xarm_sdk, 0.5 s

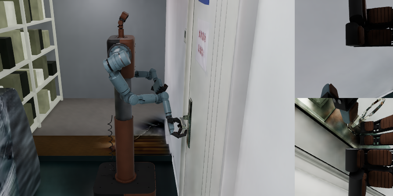R 450 -409 956, 98 -9 16, -15 18 97, 23, tips -73 -78 104, -73 -109 110, -51 -121 109, -14 -82 62, 5 -92 53. L 363 363 933, 83 32 -45, 31 -95 -10, 147, tips -81 47 121, -118 210 87, -92 222 82, -12 82 61, 8 92 53. Base. Camera 184 -2094 1792, 0 94 -34, 100 0 0
right.set_servo_cartesian([449.9, -408.6, 956.4, 80.4, 9.2, 83.3])
right.set_gripper_position(136)
right.move_thumb(-73.0, -77.9, 103.8)
right.move_index(-73.1, -109.0, 110.0)
right.move_middle(-51.0, -121.0, 108.8)
right.move_ring(-14.2, -81.7, 61.7)
right.move_little(5.4, -91.9, 52.8)
left.set_servo_cartesian([362.9, 362.9, 932.7, -167.6, -62.5, 7.1])
left.set_gripper_position(848)
left.move_thumb(-80.7, 47.0, 120.7)
left.move_index(-118.1, 210.3, 86.7)
left.move_middle(-92.3, 222.2, 82.0)
left.move_ring(-12.1, 82.4, 60.9)
left.move_little(8.3, 91.6, 52.8)
base.move(0.0, 0.0, 0.0)

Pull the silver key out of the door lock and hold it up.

right.set_servo_cartesian([452.0, -407.3, 957.0, 80.5, 9.5, 82.8])
right.set_gripper_position(66)
right.move_thumb(-72.5, -81.7, 99.5)
right.move_index(-70.3, -102.2, 106.0)
right.move_middle(-46.7, -109.8, 102.5)
right.move_ring(-14.2, -81.6, 61.6)
right.move_little(5.4, -91.9, 52.7)
left.set_servo_cartesian([362.8, 362.9, 932.6, -167.4, -62.4, 7.0])
left.move_ring(-12.1, 82.5, 61.1)
base.move(-0.2, 0.0, 0.0)
